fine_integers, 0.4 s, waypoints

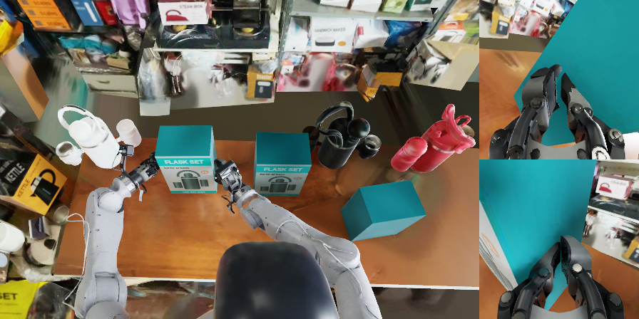R 621 137 172, 77 64 3, 64 -77 2, 0. L 630 331 180, 76 -63 -16, -42 -67 61, 0. Camera 75 30 1210, 47 2 -88, 3 -100 0
62145,13726,17237,-17901,-6678,-18531,0,62971,33066,17979,19207,-193,12733,0

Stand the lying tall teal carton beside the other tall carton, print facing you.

62088,14289,16844,-17561,-6869,-18835,0,63655,32030,17898,18968,-649,13061,0
